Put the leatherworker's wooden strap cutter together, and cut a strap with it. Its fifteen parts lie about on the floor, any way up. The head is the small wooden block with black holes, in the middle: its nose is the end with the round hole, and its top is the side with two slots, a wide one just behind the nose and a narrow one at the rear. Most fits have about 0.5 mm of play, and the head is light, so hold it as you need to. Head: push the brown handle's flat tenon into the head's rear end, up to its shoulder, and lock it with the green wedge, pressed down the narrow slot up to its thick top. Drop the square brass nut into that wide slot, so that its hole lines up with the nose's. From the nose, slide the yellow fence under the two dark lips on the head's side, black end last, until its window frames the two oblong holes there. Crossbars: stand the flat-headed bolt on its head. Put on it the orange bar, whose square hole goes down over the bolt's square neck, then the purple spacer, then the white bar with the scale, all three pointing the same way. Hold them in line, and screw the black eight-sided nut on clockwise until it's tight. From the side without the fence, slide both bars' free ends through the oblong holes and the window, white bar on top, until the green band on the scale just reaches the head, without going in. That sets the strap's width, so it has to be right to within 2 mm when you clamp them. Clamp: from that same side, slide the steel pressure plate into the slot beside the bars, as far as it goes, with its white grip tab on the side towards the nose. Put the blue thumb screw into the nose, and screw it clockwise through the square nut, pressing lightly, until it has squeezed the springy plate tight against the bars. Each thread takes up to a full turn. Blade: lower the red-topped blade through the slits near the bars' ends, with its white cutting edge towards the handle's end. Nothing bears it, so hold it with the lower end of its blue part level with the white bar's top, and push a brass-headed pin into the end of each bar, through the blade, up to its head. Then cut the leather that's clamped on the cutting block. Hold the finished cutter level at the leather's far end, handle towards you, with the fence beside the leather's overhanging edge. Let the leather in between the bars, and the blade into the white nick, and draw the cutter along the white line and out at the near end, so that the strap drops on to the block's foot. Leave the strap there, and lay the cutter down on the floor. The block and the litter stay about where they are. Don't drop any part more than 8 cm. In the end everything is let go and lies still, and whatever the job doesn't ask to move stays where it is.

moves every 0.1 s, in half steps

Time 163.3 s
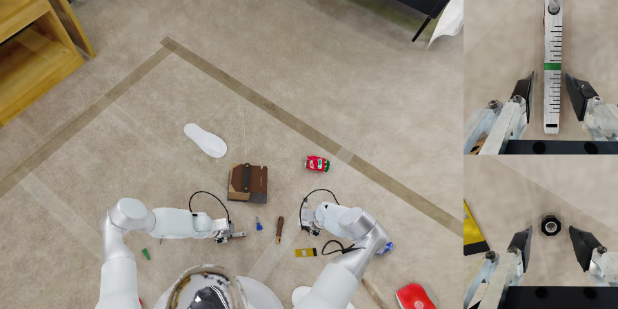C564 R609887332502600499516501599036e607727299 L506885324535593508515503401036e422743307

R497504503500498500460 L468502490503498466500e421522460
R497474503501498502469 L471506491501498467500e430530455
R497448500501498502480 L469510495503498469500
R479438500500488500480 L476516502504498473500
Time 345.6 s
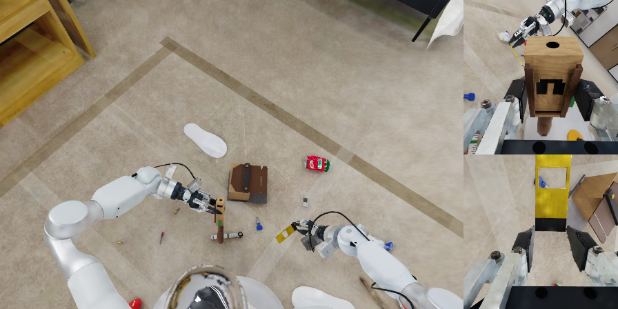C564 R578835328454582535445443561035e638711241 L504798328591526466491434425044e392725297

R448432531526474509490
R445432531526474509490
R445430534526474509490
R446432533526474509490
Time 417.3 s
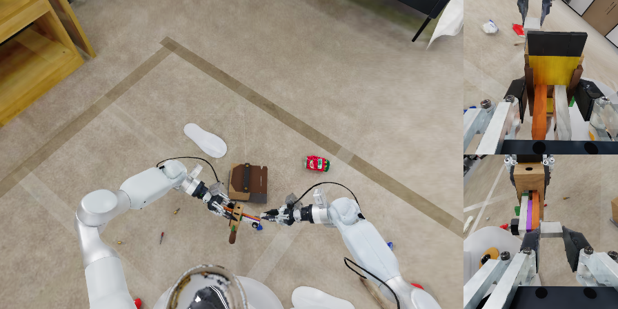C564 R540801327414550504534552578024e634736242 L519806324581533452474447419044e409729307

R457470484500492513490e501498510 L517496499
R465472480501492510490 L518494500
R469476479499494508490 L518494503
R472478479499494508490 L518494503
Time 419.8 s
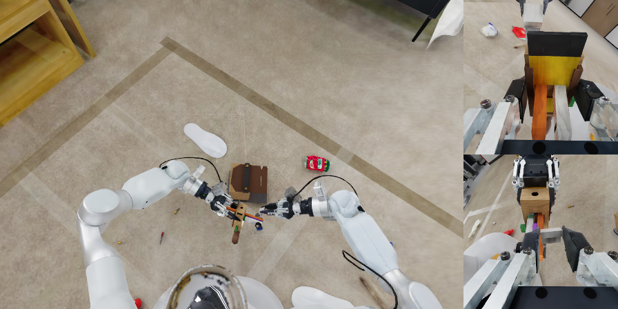C564 R537794331411546502530554579024e633736247 L522805324582532452473448419044e410729308

R485460492 L496504501
R476458481 L494506500
R484476485 L496500498
R499494496 L499496493
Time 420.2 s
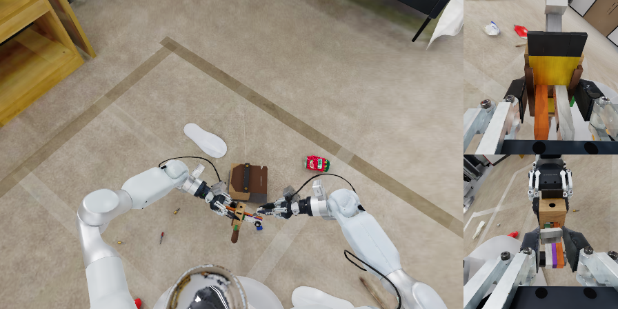C564 R534788329411545501528554579024e634733246 L521806325582533453474448419044e410729308

L500498494
L500498494
L502498496
hold
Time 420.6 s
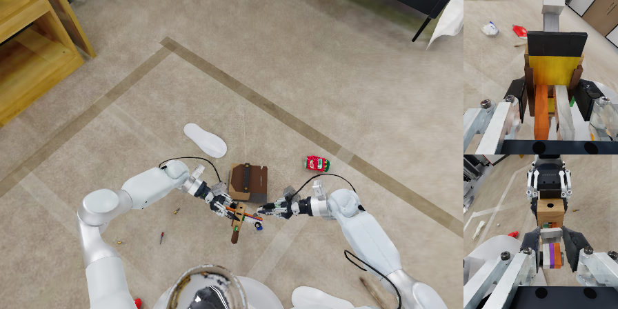C564 R535788329411545501528554579024e634733246 L521805324582533452474448419044e410729308

hold
hold
R495484512503504503490
R489468525505508509490
R482466526507508515490
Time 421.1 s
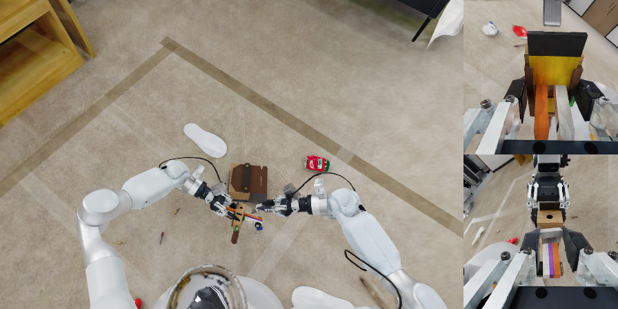C564 R533784333409541506529554579024e634733246 L521805324582533452474448419044e410729308

R479474525507510518490
R470492517508514522490
R462506511509516523490
R463516500507512520490
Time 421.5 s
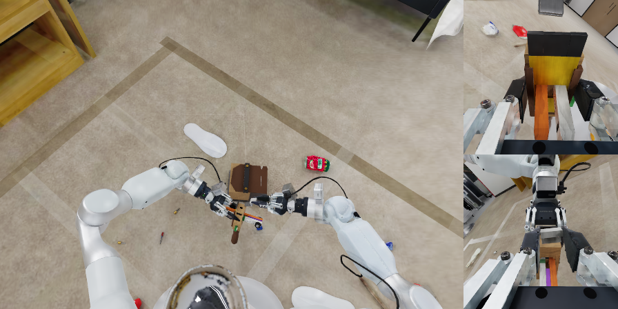C564 R527782337405526517529552580024e633736244 L521805324582533452474448419044e410729308

R469512497506510519490
R482514494503506510490e498508494
R490518488e500500497
R498514488497496497490
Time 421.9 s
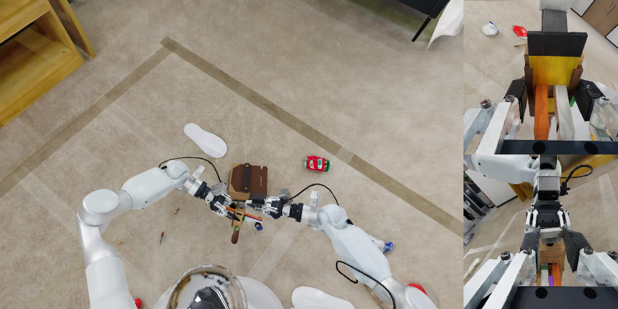C564 R524785336404520521529553580024e633738243 L521805324582533452474448419044e410729308

R504512492495494491490
R506508495497494490490
R508508494498494488490
R506510492497492487490
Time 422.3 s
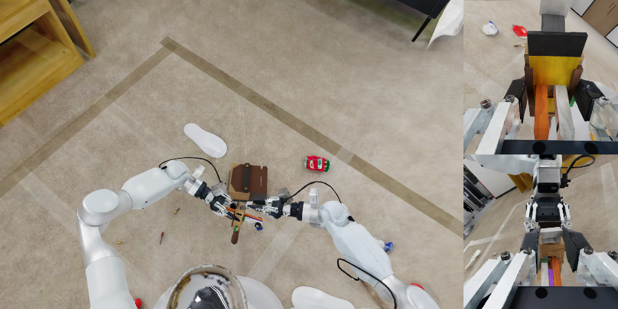C564 R525786335405527516529553580024e633737244 L521805324581533452474447419044e410729308

R505510490494492487490
R505510490495492488490
R505510490495492488490
R505512490495492488490
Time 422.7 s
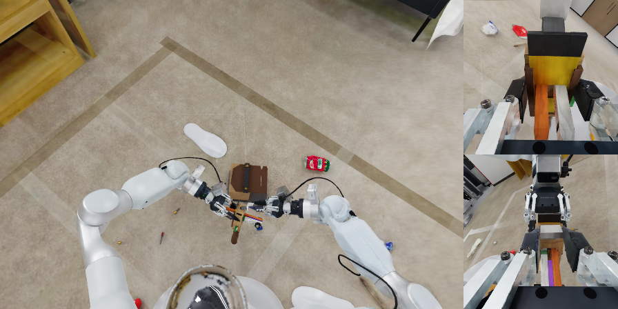C564 R526787334407536511530553580024e633736246 L521805324581533452474447419044e410729308

R505512490495492488490
R505510490495492488490
R502512490495492488490
R502514490495492488490
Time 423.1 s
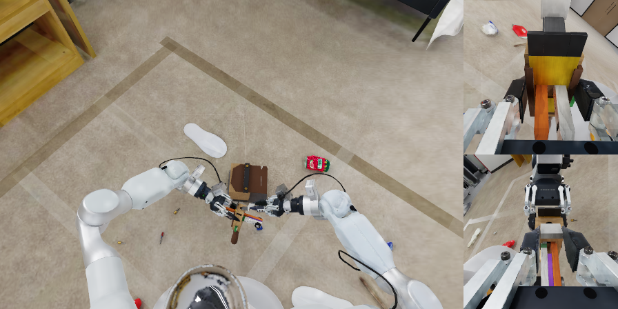C564 R527788333410543506530552580024e633736248 L521805324581533452473447419044e410729308

R502518487494490487490
R502516490495494491490e500490516
R499512493e502488509
R499510493
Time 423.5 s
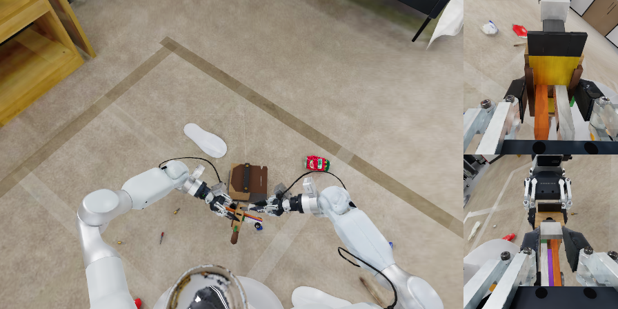C564 R527789332412547502530552580024e633735250 L521806324581533452474447419044e410729308

R501510492
R501510492
R499510493
R500510494
R500510494
R499508493
R499508493
R500508494
R500508494
R499508493
R511506491501504507490
R522502489502508514490
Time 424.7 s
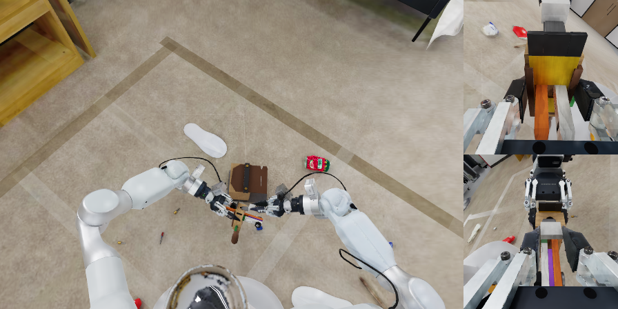C564 R528788332410544504529552580024e633734249 L521805324582532452474448419044e410729308

R533506483503512519490 L497504500
R537508482507516523490 L494506500
R524522482502512514490 L495508497
R509530482498506504490 L495508494
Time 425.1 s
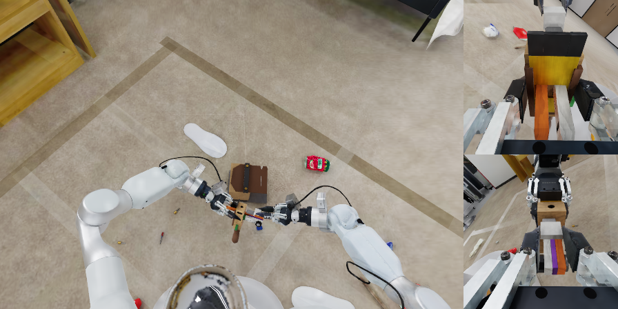C564 R533791328406532513529554579024e636729242 L521804325582532453473448419044e410729308

R498518491 L495508494
R498514491 L496506495
R497506497 L499504496
R496506498 L500502497
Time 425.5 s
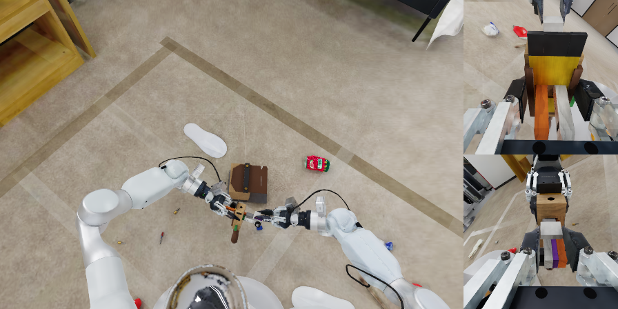C564 R533793327406531514530554579024e636729242 L521805325582533453474448419044e410729308

R493508498
R492510496
R493510495
R496506498
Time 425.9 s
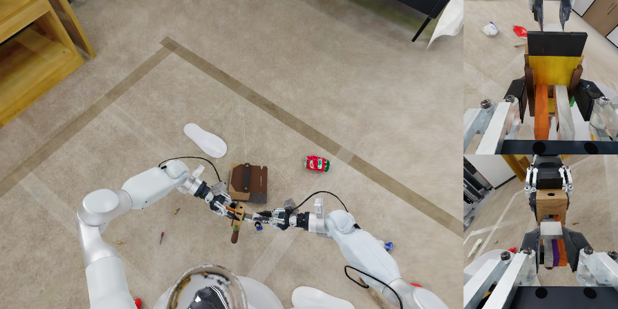C564 R532795325406531514529554579024e635730242 L521805325582533452474448419044e410729308

hold
hold
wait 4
R497500505
R495500510503502500490
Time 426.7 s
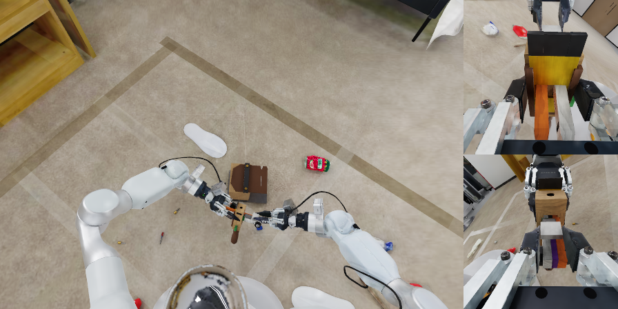C564 R531796326406531514530554579024e635731242 L521805324582533452474448419044e410729308

R498498507
hold
hold
hold
hold
R497498500
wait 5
R500502500
hold
hold
hold
hold
R498502501
R498504501
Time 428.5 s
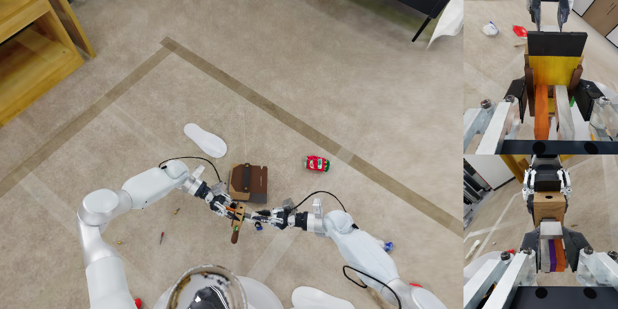C564 R531796327406531515530553579024e635731242 L521805324582533452474448419044e410729308

R498502501
R496502501
R496500501
R496500501
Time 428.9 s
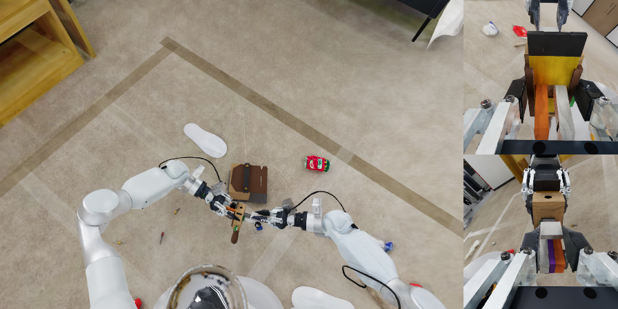C564 R530796327406531515530553579024e635732242 L521805324582533452474448419044e410729308

R496500501
R496500501
R496500501
R496500501
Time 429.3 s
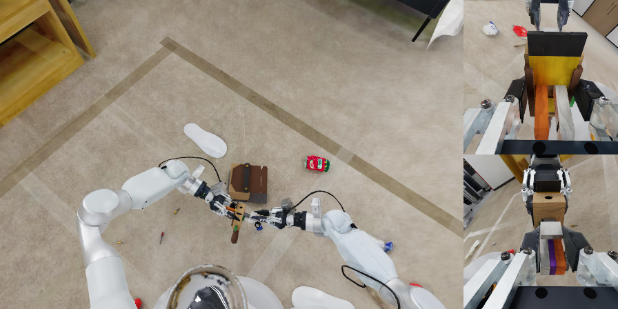C564 R530796327406531515530553579024e635732242 L521805325582533452474448419044e410729308

hold
hold
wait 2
R490500503
R482500507
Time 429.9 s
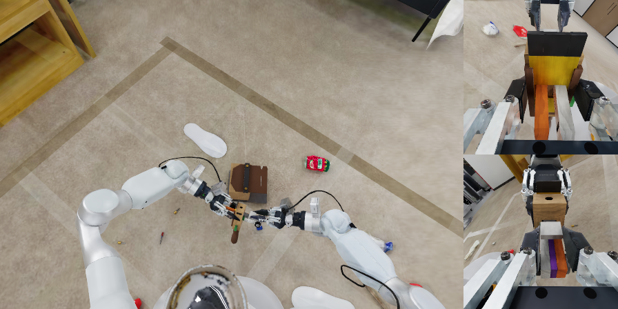C564 R529796327406531515530553579024e634733243 L521805325582533452474448419044e410729308

R480500507
R484498506
R487498503
R488500505
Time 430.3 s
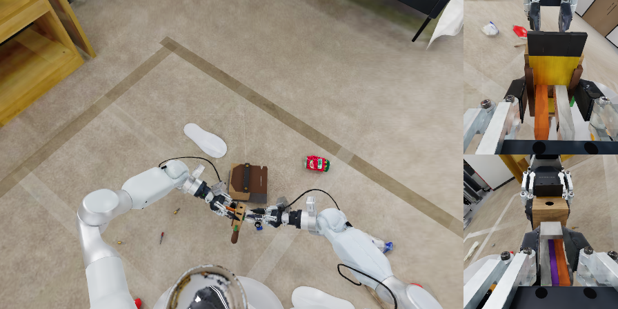C564 R525796329406531515530553579024e633735244 L521805325582533452474448419044e410729308

R488500505
R488500505
R488500505
R493500504
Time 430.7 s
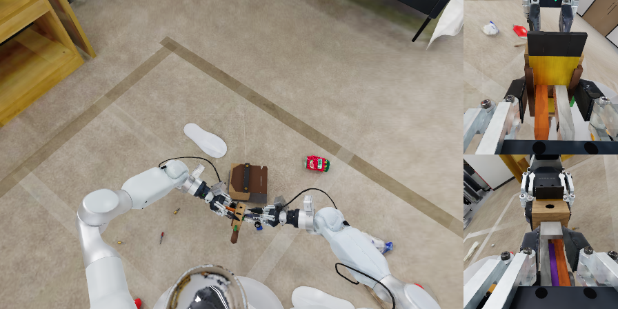C564 R523797329406531515530553579024e633737245 L521805325582533452474448419044e410729308

R494498502
R496498501
R496498501
R496496501
R496496501
R496498501
R496498501
R496496501
R496496501
R496496501
R496496501
R496496501
R500496500
R502496499
R502496499498498501514
R500496500498498501511
R498498501501500502509
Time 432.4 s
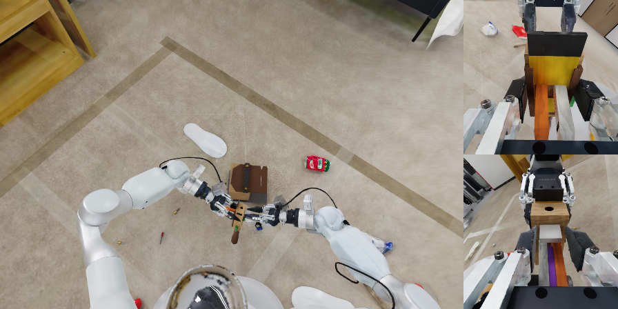C564 R523796329406531514529553579031e633737245 L521805324581532452473448419044e411729308

L497502503
L497502503
L497502503
L497502503
R525492495
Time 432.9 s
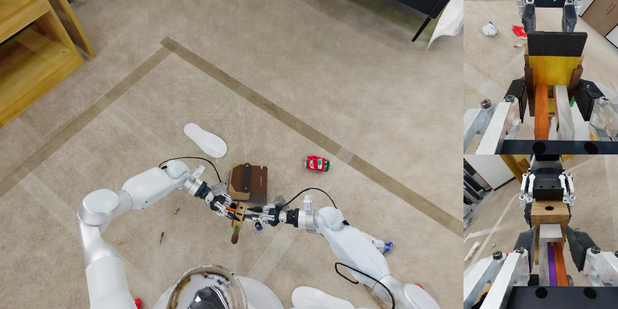C564 R524796329406530514529553579033e633736244 L521805324582532452473448419044e410729308

R548484491
R563484494
R566486494
R540492498
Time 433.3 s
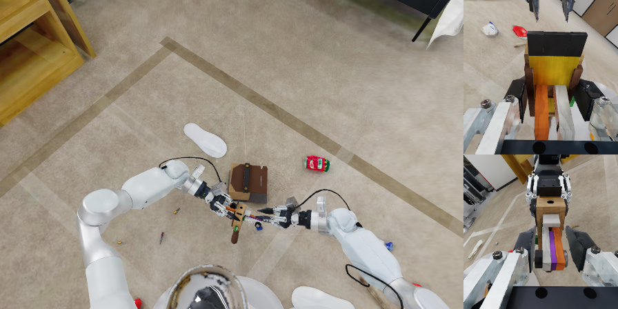C564 R534793327406530514529553579033e635729242 L521805324582533452473448419044e410729308

R517500501
L478500487507506499490
L455500475513514497490
L440494467516518497490
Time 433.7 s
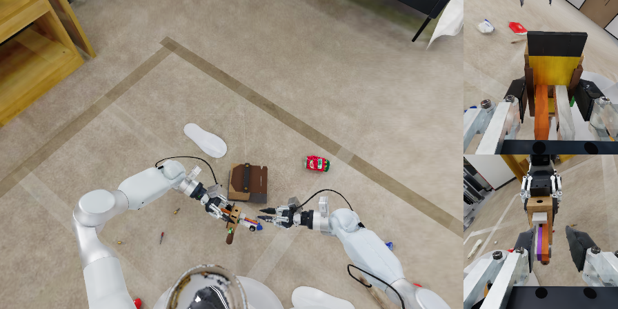C564 R535793327406531514529553579033e636728241 L515806321579535449468453418044e407727307

L441492464517520496490
L453492469515516496490
L453494469513516497490
L443494464516520494490
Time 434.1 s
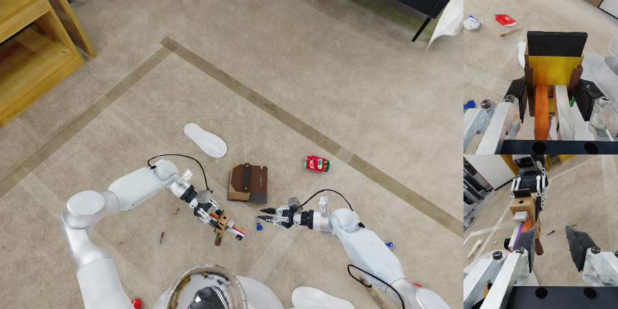C564 R535793327406531514529553579033e636728241 L503805315573539444456464418044e402723304

L451494470515516496490
R503526503500508494500 L451494470513516497490e479468491
R507550505501514489500 L446492464517518496490e477462491
R503550497499512490500 L451496470514516498490
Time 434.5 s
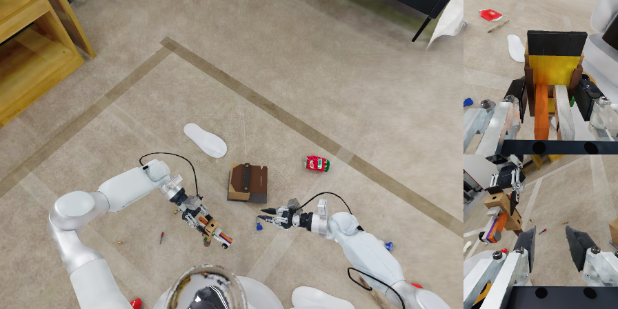C564 R536798329409535521537551578033e636728240 L492805310568544441446475420044e397718302

R503556497501512489500 L454496471512514498490
R506568500503516485500 L454494468513516497490
R504576499500518484500 L449494467515516496490
R499544493499510493500 L472494479507510496490
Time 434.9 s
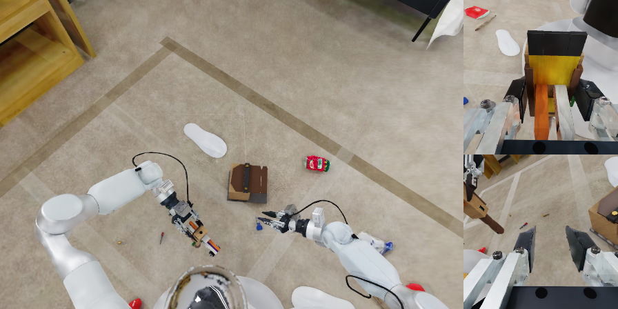C564 R538811330415543531550546573033e636728239 L483805305562548438437484424044e392714298

R498544494501510492500 L479494484506508498490e495480497
R503562503504518486500 L473496481509510498490e492476494
R500574497501518486500 L466496479510512499490
R495544491499510493500 L480498486504506499490
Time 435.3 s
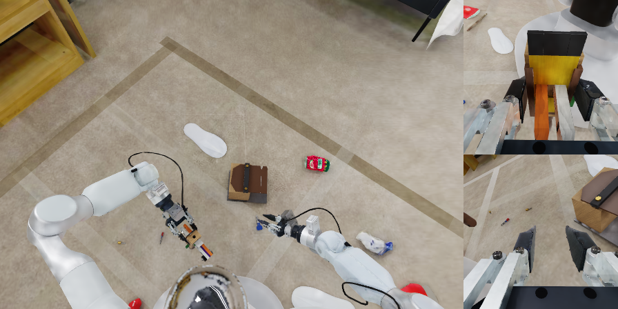C564 R539823331424550541562539568033e635731238 L477804302559551437432489427044e390711297

R497542497499510493500e492528488 L495496494
R503560503502516487500e488538486
R501574502502520487500
R500574500502520487500
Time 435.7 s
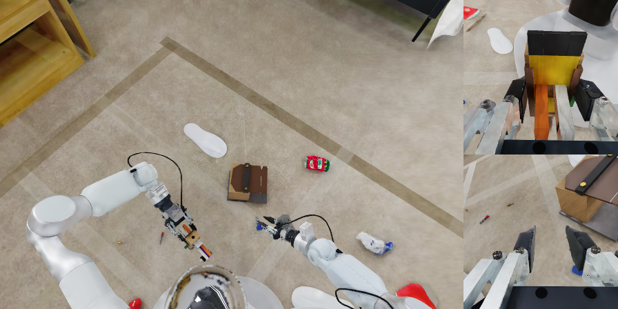C564 R541835332434555551573531560033e633738236 L477804302559551437432489427044e389711296

R500576500501518486500
R500576500501518486500
R501576502501520486500
R502578499501520486500
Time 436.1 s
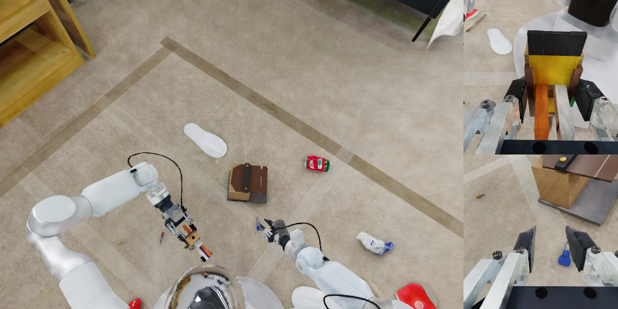C564 R543848334447560560583522551033e629746234 L477804302559551437432489428044e389710296

R499576498501520486500
R496546498499512493500
R496546498500510494500
R507558505502514487500
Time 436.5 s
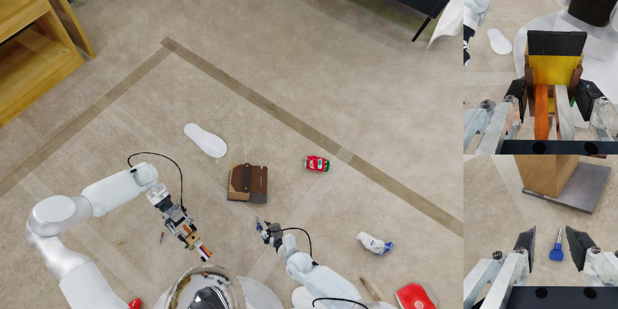C564 R545861335461563567590513541033e624756233 L477804302559551437432489428044e389710296

R500564497501516489500e459556485
R495550497501512492500e463548484
R499528498499508496500
R501522502500506497500
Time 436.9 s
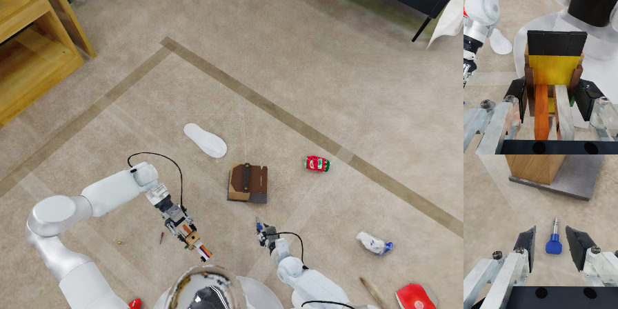C564 R545869335469565570594508534033e618764231 L477804302559551437432489428044e389710296

R503524503500506494500
R500528500500506494500
R497522500500506497500
R498518501500506497500
